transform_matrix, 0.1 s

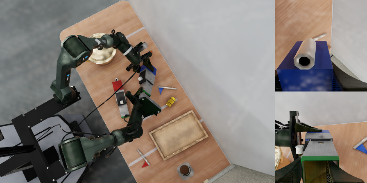R 333 -44 145, 59 65 -48, 38 -75 -54, 31. L 415 48 78, 32 -82 -48, 72 -12 69, 48. Camera 213 -201 1102, 10 18 -98, 87 -49 0
right matrix: 0.714 0.378 0.590 0.333 -0.136 -0.751 0.646 -0.044 0.687 -0.541 -0.485 0.145; gripper: 0.031
left matrix: 0.619 0.715 0.324 0.415 0.566 -0.121 -0.816 0.048 -0.544 0.688 -0.480 0.078; gripper: 0.048

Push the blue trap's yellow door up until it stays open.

right matrix: 0.708 0.398 0.583 0.331 -0.122 -0.745 0.656 -0.036 0.695 -0.536 -0.479 0.150; gripper: 0.006
left matrix: 0.619 0.716 0.321 0.414 0.566 -0.124 -0.815 0.048 -0.544 0.687 -0.482 0.078; gripper: 0.003
